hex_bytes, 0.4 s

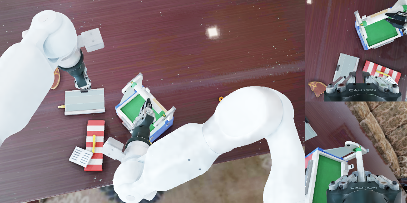R -16 978 375, 11 46 88, 51 -79 35, 15. L -188 924 405, 8 100 3, 34 0 -94, 16. Camera 1148, 0 93 36, 100 0 0

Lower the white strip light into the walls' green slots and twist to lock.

8037F7808800800800FFF800800800800800800D7A
